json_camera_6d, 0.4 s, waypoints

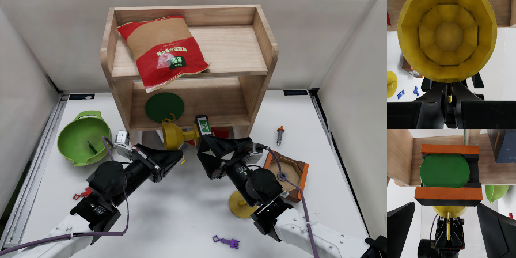R 34 49 671, -52 -74 43, -13 57 81, 89. L -46 68 651, 64 -59 50, 12 -57 -82, 6. Camera 831, 2 -56 -83
{"right": {"position": [0.034, 0.049, 0.671], "rotation": [0.845, -0.362, 0.393, -0.134, 0.568, 0.812], "gripper": 0.089}, "left": {"position": [-0.046, 0.068, 0.651], "rotation": [-0.763, -0.578, 0.291, 0.119, -0.567, -0.815], "gripper": 0.006}}

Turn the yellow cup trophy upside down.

{"right": {"position": [0.027, 0.040, 0.677], "rotation": [0.836, -0.371, 0.404, -0.133, 0.577, 0.806], "gripper": 0.089}, "left": {"position": [-0.046, 0.068, 0.650], "rotation": [-0.764, -0.577, 0.290, 0.119, -0.566, -0.816], "gripper": 0.000}}
